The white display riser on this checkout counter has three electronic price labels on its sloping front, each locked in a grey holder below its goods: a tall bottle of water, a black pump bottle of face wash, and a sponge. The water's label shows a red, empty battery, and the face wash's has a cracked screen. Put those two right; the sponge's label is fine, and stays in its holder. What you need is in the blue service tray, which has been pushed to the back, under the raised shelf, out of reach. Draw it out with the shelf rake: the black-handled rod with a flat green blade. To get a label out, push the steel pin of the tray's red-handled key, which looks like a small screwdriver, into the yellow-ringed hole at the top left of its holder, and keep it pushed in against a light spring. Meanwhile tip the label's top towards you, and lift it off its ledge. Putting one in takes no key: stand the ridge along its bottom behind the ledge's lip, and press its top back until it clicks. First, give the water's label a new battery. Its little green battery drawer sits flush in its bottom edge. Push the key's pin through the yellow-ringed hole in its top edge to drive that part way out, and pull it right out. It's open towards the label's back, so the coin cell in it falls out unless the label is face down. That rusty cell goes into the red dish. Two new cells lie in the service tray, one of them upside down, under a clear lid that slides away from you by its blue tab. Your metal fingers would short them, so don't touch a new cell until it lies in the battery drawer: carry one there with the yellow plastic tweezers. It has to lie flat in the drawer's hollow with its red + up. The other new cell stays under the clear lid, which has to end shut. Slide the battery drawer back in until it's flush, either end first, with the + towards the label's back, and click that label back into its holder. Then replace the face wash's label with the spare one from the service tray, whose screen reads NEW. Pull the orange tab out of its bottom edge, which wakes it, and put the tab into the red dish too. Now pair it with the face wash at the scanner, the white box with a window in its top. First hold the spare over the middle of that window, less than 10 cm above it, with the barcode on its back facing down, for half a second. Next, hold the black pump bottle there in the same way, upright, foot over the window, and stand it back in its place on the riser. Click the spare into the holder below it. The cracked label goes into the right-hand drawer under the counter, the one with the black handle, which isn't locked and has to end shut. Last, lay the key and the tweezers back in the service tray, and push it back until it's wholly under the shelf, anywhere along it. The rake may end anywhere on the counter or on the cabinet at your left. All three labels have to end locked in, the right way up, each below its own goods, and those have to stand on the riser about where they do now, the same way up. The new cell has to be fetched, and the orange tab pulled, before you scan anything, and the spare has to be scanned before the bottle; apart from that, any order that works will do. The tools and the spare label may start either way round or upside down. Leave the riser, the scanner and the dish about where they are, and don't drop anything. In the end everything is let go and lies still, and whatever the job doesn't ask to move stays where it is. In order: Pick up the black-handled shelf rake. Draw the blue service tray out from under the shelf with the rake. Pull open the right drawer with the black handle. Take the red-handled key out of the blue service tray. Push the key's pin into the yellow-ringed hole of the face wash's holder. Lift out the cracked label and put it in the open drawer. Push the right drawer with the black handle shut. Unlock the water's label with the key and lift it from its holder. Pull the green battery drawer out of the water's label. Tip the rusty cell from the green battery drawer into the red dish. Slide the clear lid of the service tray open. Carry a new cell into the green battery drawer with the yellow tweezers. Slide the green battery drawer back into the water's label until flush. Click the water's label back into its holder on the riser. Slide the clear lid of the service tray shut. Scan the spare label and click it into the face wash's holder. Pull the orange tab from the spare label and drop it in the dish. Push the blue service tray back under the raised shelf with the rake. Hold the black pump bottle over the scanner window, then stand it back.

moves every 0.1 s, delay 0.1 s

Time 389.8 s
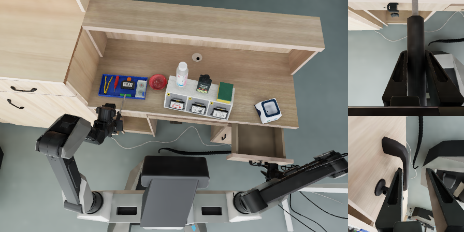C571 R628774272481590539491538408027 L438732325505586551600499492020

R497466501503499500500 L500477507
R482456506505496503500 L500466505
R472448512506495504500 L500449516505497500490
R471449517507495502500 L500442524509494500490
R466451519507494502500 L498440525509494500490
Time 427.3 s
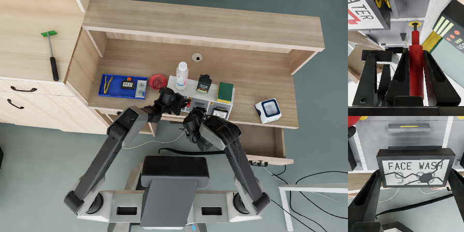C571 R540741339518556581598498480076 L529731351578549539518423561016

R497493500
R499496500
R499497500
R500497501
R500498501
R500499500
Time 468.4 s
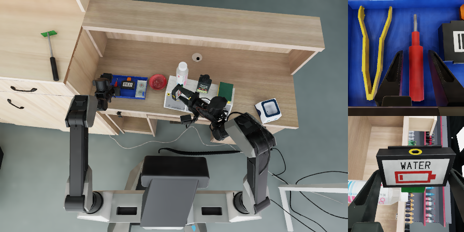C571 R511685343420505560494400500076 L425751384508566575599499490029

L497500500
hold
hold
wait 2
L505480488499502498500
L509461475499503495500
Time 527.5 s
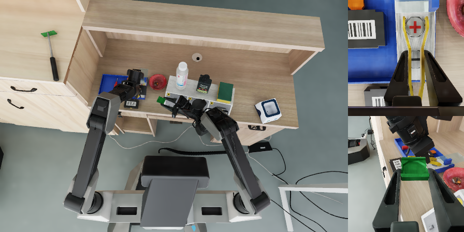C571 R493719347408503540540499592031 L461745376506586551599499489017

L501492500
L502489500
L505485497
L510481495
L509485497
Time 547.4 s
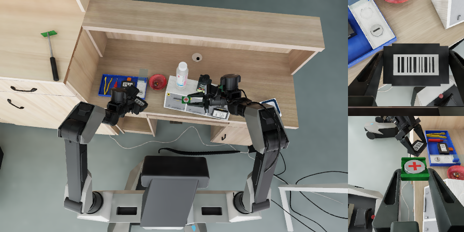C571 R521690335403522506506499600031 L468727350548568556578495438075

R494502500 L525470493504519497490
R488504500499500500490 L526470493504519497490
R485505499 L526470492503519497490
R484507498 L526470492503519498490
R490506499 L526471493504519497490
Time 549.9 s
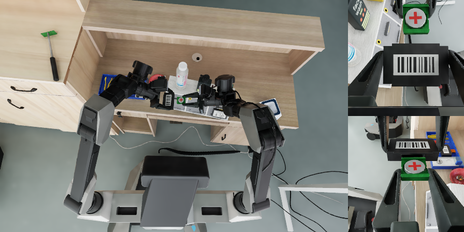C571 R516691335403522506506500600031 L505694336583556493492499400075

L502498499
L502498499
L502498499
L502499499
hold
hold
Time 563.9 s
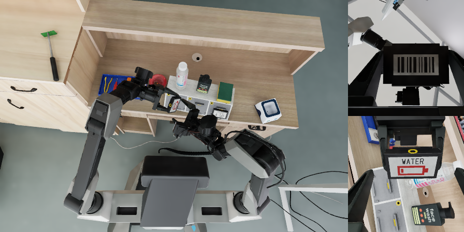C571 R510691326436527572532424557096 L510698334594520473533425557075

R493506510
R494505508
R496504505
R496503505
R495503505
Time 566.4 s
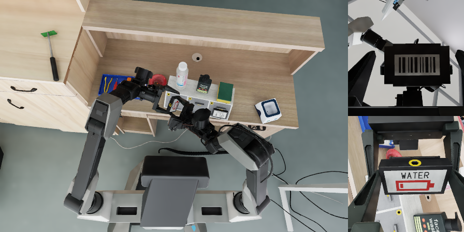C571 R505694332436528572533426558076 L510698334594520473533425558098

hold
L486497504501499501500
L472494508502499502500
L462492514502498502500
L474494513
R506501496497504501490 L480503511506498505492
R512502492494508504490 L480507510513499510492
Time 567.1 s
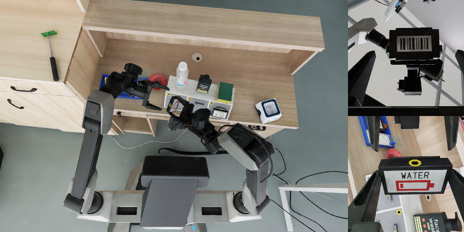C571 R506695332437528572533426559076 L498696338594524475534423554096

R507508500492511506490 L480508512515497512487
R499512509491513507490 L482509513515496512491
R495518514491514507490 L486510509515497512488
R494522513491514507490 L487508508515498512492
R495523513491514507490 L487509509515497512488
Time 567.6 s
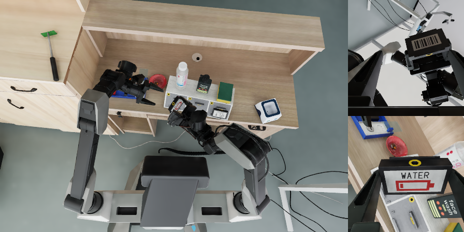C571 R509700335451533580555440558076 L491702343587547488549420535078

R495523512492514507490 L487510510515497512491
R496523511493515508490 L487511511515498512487
R496524509493515508490 L489512513515498512491
R496525508494515508490 L489513516515497512488
R497523507495515508490 L489514517515498512492
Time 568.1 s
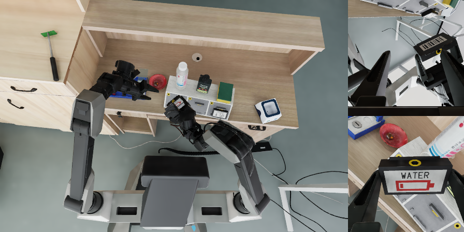C571 R508709342469537587577457546076 L485708350575566507564425516059

R497524506495515508490 L489516520515498512488
R497524505496515508490 L490518522515498512492
R498523504497515509490 L490519523515498512488
R498524503498515509490 L491520524514498512491
R499524502499516508490 L492523526514498512487
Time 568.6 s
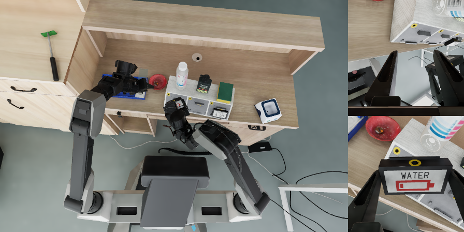C571 R509719345488539591593474524076 L479714362559574531578438499041

R499524501499516508490 L492523527514498512492
R499524499500515509490 L492523528514498512488
R500523498501514509490 L492523529514498512492
R499516498501509505490 L496517518509499507495
R499515497501508504490 L497514520509499506491
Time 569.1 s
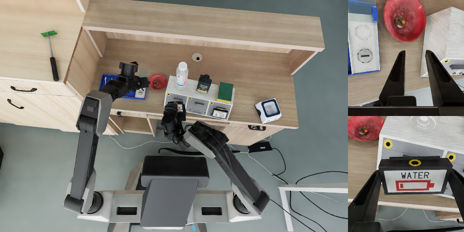C571 R510728346507538592599489497076 L474725375543575551589456490023

R501515497503512507490 L493516526511498509492
R500513497502509505490 L494513523510498507495
R501515502501506503490 L495518520508499507493
R503513507501506503490 L494516523509499508493
R504511509502506503490 L494514524510498507500
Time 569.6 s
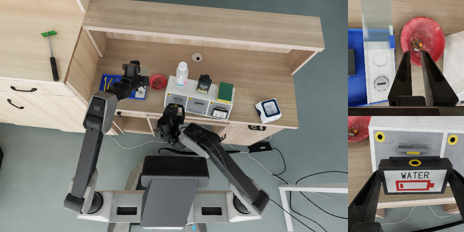C571 R510734345517536592598498483076 L472731386532570564594470485010

R504508506501504501490 L497510513506499504500
R503506504 L497508511504499504493
R501503503 L496507512505499504493
R501501504 L497505513506499503500
R501501504 L496509509504499503500
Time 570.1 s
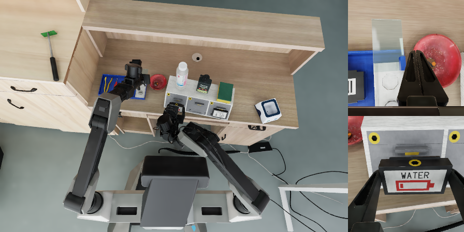C571 R511736348520535592598499479076 L471735393526564572596479484000

R501502503 L496507508503499503500
R501502503 L496505508503499503500
R500501502 L496504508503499502500
R501501503 L496505507503499502500
R501501502 L496504507503499502500
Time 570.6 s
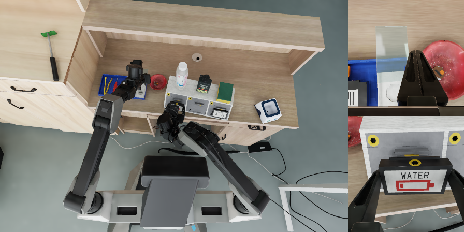C571 R511737349521535592598500478076 L470738396523561576597484484000

R501501502 L497502504
L498501502
L498500501
L498501501
L498501501
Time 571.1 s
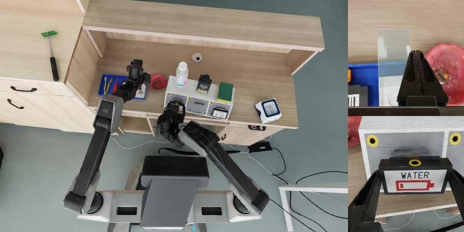C571 R512737349521535591598500478076 L470738398522560577598485484000

L498501501
L498501501
hold
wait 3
R500506504500499501490 L500510499500501500500
R500511509 L501520499
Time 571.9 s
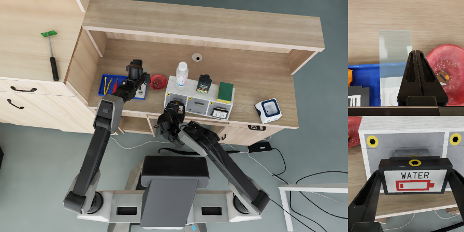C571 R511737349520535592598500478076 L469739398522559577598486484000

R502513510 L501522493
R503511508 L501519487
R503508503499499500490 L501510477
R503505500498499501490 L500504468
R502503499497500501490 L500504463497501500500
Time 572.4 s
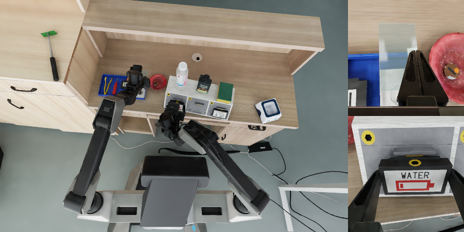C571 R512742353519536592598500480076 L468745394522558579598486484000

R503503499496501501490 L501504466497501500500
R502502500497500501490 L502503474
R502502500496500501490 L502502479
R501502500495500501490 L502502482
R501502501494500500490 L503502483
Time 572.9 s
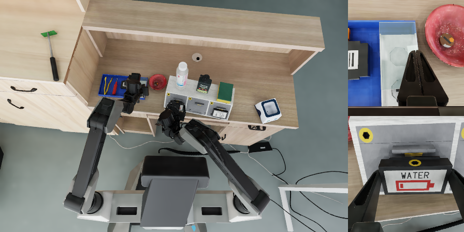C571 R512742352518541590598502480076 L467745383522558578598486483000

R501502500495500500490 L503502486
R501501500497500500490 L503502489
L503502490
L503502489
L503502488
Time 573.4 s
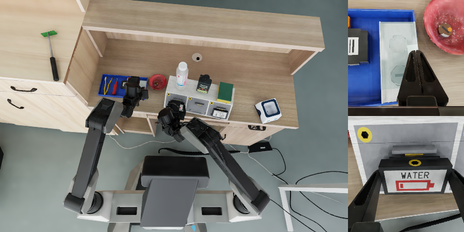C571 R512742353518545587598501480076 L467745378522558578598486483000

R501502499 L503502489
L503502492
L503502495
L503501496
L503501496
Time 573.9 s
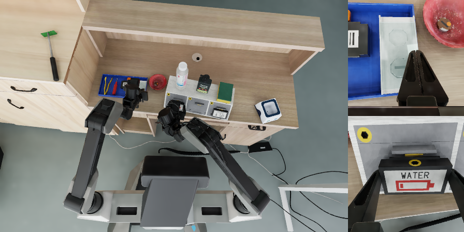C571 R512742353518545587598501479076 L466745376522559578598486483000

L503501496
L503502496
L503502497
L503501498
L502501498
L502501498
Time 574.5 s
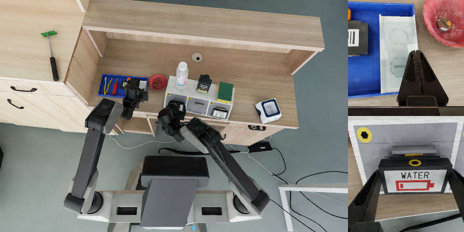C571 R512742353518545587598501479076 L466744376521559578598486484000

L502501499
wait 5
R500503502492500501490 L497488505500501500514
R500506503484500502490 L492474510499500500506
R501505504485499502490 L476478513499498503540
R501505504490499502490 L461485515499496506538
R502505503493500501490 L451493515498494507528
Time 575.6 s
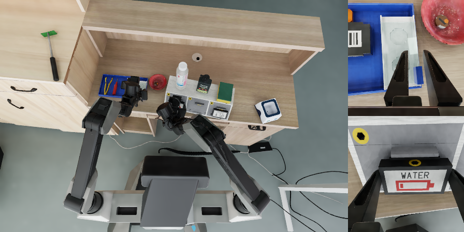C571 R512743354516559579598501479076 L464742376521564574598488483027

R502505503495500501490 L464494512500495505509
R501504502 L470495511501496504540
R501504502 L472496510500496504540
R502505502 L469497510500496504532
R502505502 L470496510500496504512
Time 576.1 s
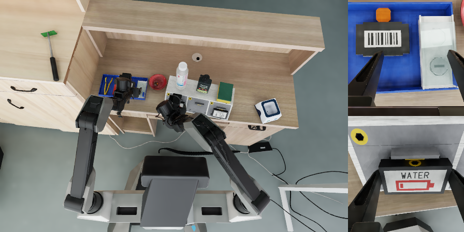C571 R512743354516563576598500479076 L453743378514569571599494487078

R501504502 L475496509501496504500
R501504502 L479496508501497503500
R502505502 L481497507501497502500
R502504502 L483496507502497502500
R500502501501500500490 L487495507502498502500
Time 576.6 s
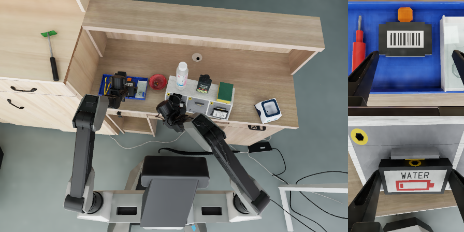C571 R512743354516563576598500479076 L445744379508572569599498490089

R499500499503499500490 L490495506
R498498498504500500490 L491494506503498501500
R497496498504500499490 L491494506503498501500
R497497498 L491495506
R498497499 L492496504
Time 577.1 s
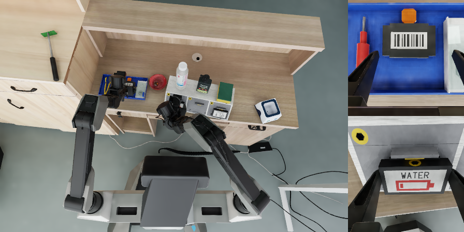C571 R512743354516560578598501480076 L444744380507572569600499491089

R498497499 L495496503
R498497499 L498497502
R498497499
R498497499
R498497499
R498497499
R498497499501500500515 L501507509500502499493
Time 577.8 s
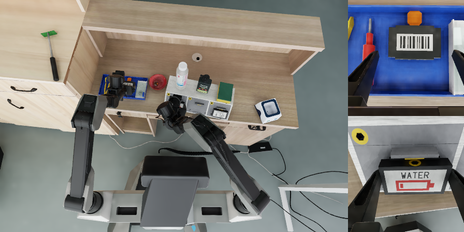C571 R512743354516560578598501479076 L442743381506571570600500492089

R498497499501500500515 L503513517500504499493
R497492491501500500513 L502517518
R494485488 L501518512
R494485490 L501511507
R494483493 L501506504
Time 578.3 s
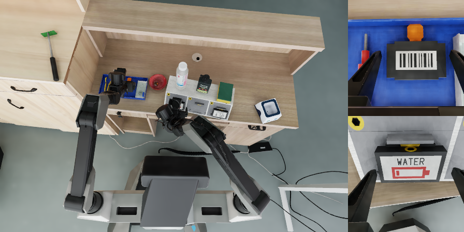C571 R512743349517560578598499479089 L443747387508570571599500489083

R495485493 L501505502
R496486493 L501504502
R495488495 L501505501
R496489496 L501504501
R496489497 L501504501
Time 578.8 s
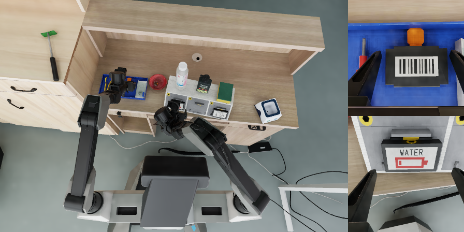C571 R511739346517560578598499480089 L443748389508570571599500489083

R496489496 L501504500
R497489497 L500504500
R497491499 L500504500499500500460
R498493501 L500503499499500500460
R498494502 L501503499499500500460
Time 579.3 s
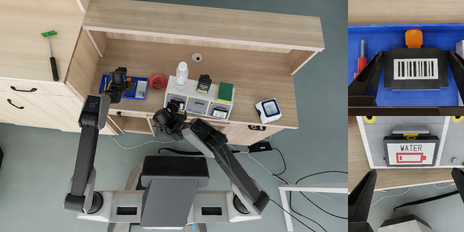C571 R511737343517560578598499480089 L443749390508570571599500489075

R498495502 L501503499499500500460
R498495503 L501503499500500499460
R498495503 L501503498
R498496502 L500503498
R499497502 L500502498
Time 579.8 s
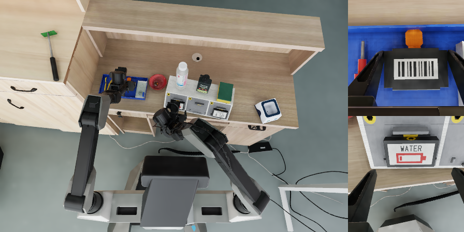C571 R511737343517560578598499480089 L443749390508570571599500489075

R499498501
hold
hold
hold
hold
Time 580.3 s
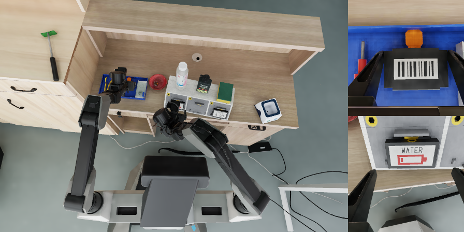C571 R510736343516560579598500480089 L443749390508569571599499489075

L500501499499500500514
L500501499499500500509
L500501500499500500507
L500497503
L500497502
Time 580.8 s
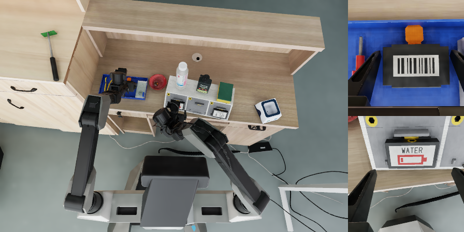C571 R510736343516560579598500479089 L443751389508571570599499489084

L500497502
L501499500
L501503498
L501505496
L501505496
L502502498499500501460
L502500500500500500460
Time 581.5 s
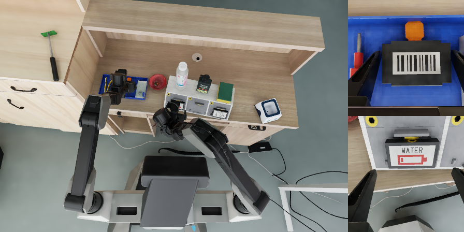C571 R510736343516560579598500479089 L443752388508571570599499489080

L501500500500500500460
L501501499500500500460
L501500500500500500460
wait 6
L501486497
L501471495
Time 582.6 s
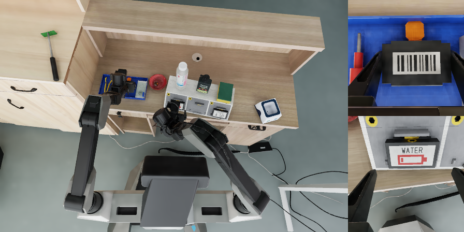C571 R510736343516560579598500479089 L443752388508571570599499489076

L501473497
R501492498503493499500 L508470495498497495490
R502483496506485499500 L515471486494494491490
R505478493507483499500 L523469482491493489490
R506475492507483499500 L526468483492493488490
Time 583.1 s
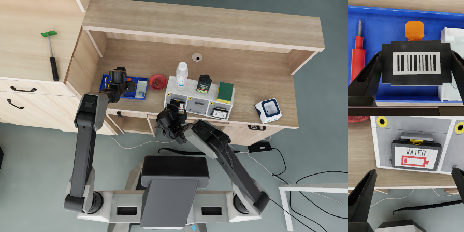C571 R510734343508556582600499490089 L445744383509576565600492495076

R506476493507483499500 L526472482491493487490
R506476493508484499500 L525474481490492487490
R507477493508484499500 L525473482490492487490
R507477493507483499500 L526472483491493487490
R507477493507484499505 L525472483491493487490
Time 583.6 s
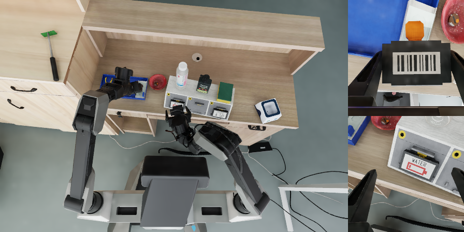C571 R510722338480544588597495525089 L458732371519585548594470516076

R507476494508484499505 L525473482491492487490
R507477493507484499500 L525473482491492487490
R508478494507484499500 L525473481491492487490
R507477494508484499500 L525473481491492487490
R508477494508484499500 L525473481491493487490
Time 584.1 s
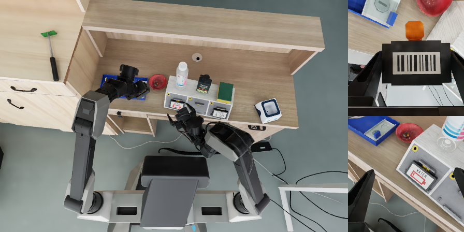C571 R511712334454534582584488553094 L470722360531588535581456538076

R508477494507484499500 L525473481491493487490
R508476495508484499500 L525473481491492487490
R508475495508484499500 L525474480490492487490
R508477495507484499500 L525475479490493487490
R508476495508485499500 L524476479490493487490
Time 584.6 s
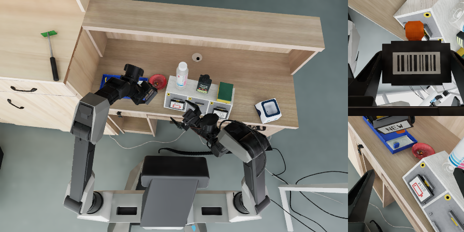C571 R512701329430526567563478574094 L482712350546585524563450560076

R508475496508485499500 L525475480491492486490
R507475495508484499505 L525476479491492486490
R507474496508484499505 L525476478491493487490
R507474496509484499500 L524476478490493487490
R507474496509484499500 L524475479490493486490
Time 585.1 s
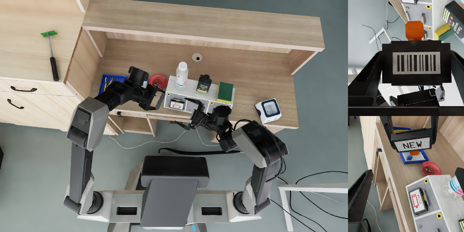C571 R513693325414521547540468586098 L493703341560578517542451576076

R502482500506490500500 L518480484493495490490
R497490504503496500500 L512486489497497494490
R494497502 L508490493498497495490
R494499501501498500500 L506492494498498496490
R493501500500497500500 L505492495499499497490
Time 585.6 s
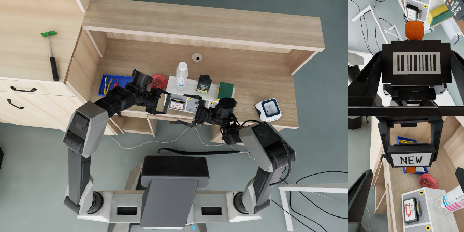C571 R513685325408518535526460588098 L501696333570570513527457586076

R494502501500497500500 L505492496499499497490
R494502500 L505491495499499496490
R494502500500498499500 L505492495499499496490
R496502500 L503493497
R498502501 L501495499
